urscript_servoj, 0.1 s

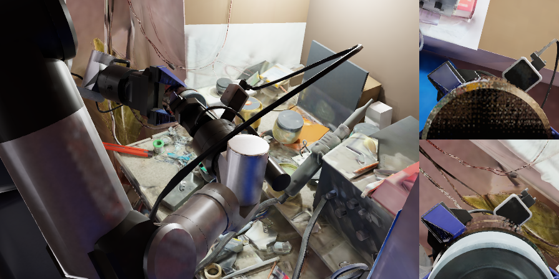R joints -16 -30 30 -87 -116 53 -136, 312 45 222, 17 98 -11, 60 -19 -78, 68. L joints -3 26 -19 -70 145 67 111, 311 57 217, 45 -88 15, 26 29 92, 68. Camera -5 -621 779, 37 65 -67, 87 -49 0
servoj([-0.2865, -0.5158, 0.5170, -1.5218, -2.0324, 0.9278, -2.3789]) # right
rq_move(86) # right
servoj([-0.0545, 0.4494, -0.3397, -1.2153, 2.5267, 1.1724, 1.9445]) # left
rq_move(87) # left

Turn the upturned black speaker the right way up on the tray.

servoj([-0.2643, -0.4689, 0.4892, -1.4594, -2.0926, 0.9794, -2.4610]) # right
rq_move(187) # right
servoj([-0.0184, 0.5145, -0.3531, -1.3506, 2.4871, 1.0765, 1.8820]) # left
rq_move(188) # left
